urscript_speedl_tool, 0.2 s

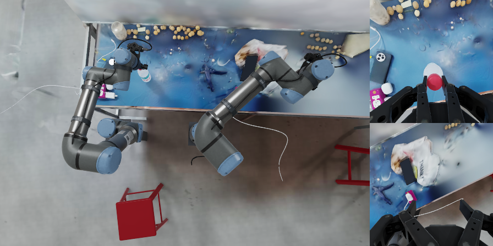R 516 1121 342, 9 98 18, 88 0 -47, 87. L -298 1291 479, 5 98 19, 97 0 -24, 32. Camera 1540, -2 99 11, 100 2 0

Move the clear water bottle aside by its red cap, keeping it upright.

speedl(in_tool([0.000, 0.000, 0.000, 0.00, 0.00, 0.00]), a=5) # right
rq_move(1) # right
speedl(in_tool([0.010, -0.005, 0.001, 0.00, 0.00, 0.00]), a=5) # left
rq_move(255) # left
